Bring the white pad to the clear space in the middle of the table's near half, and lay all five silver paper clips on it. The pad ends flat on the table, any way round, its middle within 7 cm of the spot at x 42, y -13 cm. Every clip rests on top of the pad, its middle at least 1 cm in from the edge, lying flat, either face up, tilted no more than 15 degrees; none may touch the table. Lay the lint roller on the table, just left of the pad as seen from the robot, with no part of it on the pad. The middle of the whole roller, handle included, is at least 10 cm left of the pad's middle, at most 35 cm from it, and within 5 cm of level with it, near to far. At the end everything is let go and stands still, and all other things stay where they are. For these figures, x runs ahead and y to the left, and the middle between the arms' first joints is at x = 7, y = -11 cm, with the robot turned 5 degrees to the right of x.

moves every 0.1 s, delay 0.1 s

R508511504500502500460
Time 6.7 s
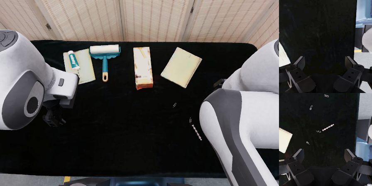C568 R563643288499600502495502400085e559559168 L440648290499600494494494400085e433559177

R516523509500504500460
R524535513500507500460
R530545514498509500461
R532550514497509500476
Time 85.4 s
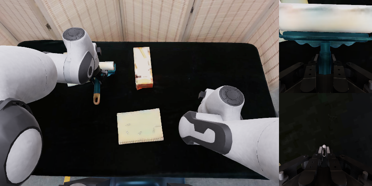C568 R564705293499600500596501470007e561553222 L450698339500600499600500506024e441561250

R457489494 L493497443
R466489494 L494497451
R464490496 L494498449
R462491499 L494499448
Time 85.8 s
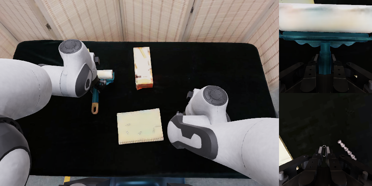C568 R553705293499600500596501470007e558553222 L449699327500600498600500506024e440558243

R457492501 L493501443
R466493501 L494500453
R464496501 L494501451
R463500501 L494503450
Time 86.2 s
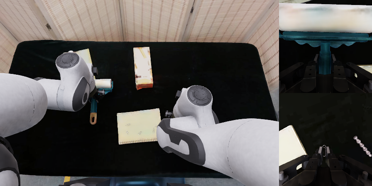C568 R541704294499600501595502470007e556553222 L448701316500600498600500506024e439555237

R458503503 L494505445
R467503502 L495503454
R467506503 L495506454
R470507503 L495507458
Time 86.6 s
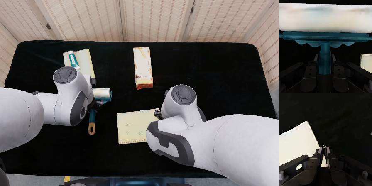C568 R530705294498600500595502469007e554554226 L447704305500600498600500506024e439554233

R471507503 L495508459
R473506503 L496507463
R478508503 L497507469
R484508503 L498507475
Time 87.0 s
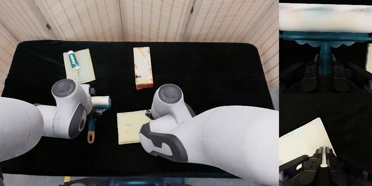C568 R521708295498600499595501469007e553556231 L446708297500600498600500506024e438554232

R488508503 L498506479
R492507502 L499507482
R494506503 L499507484
R497503503 L499507486
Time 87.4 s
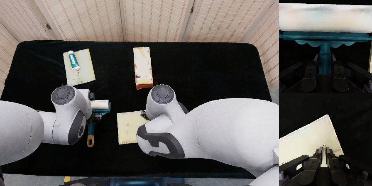C568 R517711295498600498595501469007e553558236 L445710294500600500600500506024e438554232

R499503503 L499509487
R501503502 L500511489
R502503502 L500513490
R502501502 L500512490
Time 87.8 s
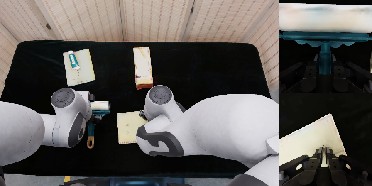C568 R517713295498600498595501469007e553559238 L445711293500600500600500506024e438554233

R502499502 L500510490
R502498502 L500507491
R502496503502499498493 L500505492
R503496502502499498493 L500504492
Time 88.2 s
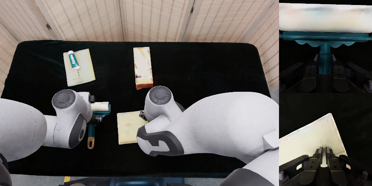C568 R516714295498600498595501469007e552560239 L445712293500600500600500506024e439555235

R503496502502499498493 L500504492
R503496502 L500504492
R503496502 L500504492
R503496502 L500504492
R503496502 L500504493
R502496502 L500503494
R501496501 L500502496
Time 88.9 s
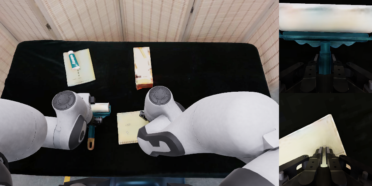C568 R517714296499600499595500470007e552560240 L445713291500600500600500505024e439555235

R501496500
R501496500
R502497500
R502497500
R502497500
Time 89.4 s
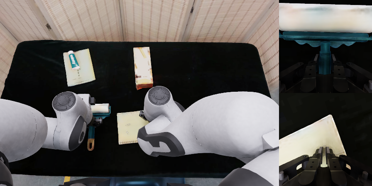C568 R517714296499600499595500470007e552560239 L445713291500600500600500505024e439555235

R501496500
R501496500
R501496500
R501497500
